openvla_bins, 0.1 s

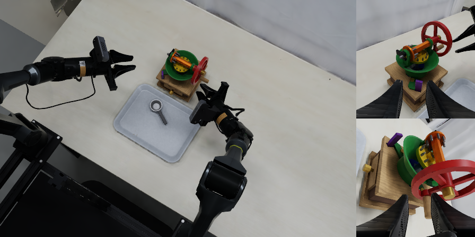R 77 -89 1255, -44 -66 61, 41 -75 -51, 24. L -150 -172 1210, 89 -14 44, 28 91 -29, 25. Camera 1307, 0 -31 -95

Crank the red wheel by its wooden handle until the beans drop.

129 127 129 129 128 127 62 128 128 128 128 128 128 67
